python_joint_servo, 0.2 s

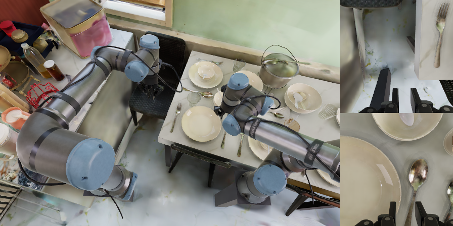R joints -43 -75 -131 -66 88 -308, 333 -245 127, 2 -8 -100, -10 -99 7, 28. L joints -105 -88 -103 -89 91 1, 375 149 233, -14 4 -99, -27 -96 0, 19. Camera -177 30 1049, 49 2 -87, 5 -100 0
right.servo_j([-0.759, -1.316, -2.289, -1.153, 1.538, -5.372])
right.gripper.move(0.028)
left.servo_j([-1.828, -1.530, -1.803, -1.547, 1.584, 0.010])
left.gripper.move(0.019)

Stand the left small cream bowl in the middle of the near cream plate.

right.servo_j([-0.835, -1.516, -2.086, -1.183, 1.511, -5.532])
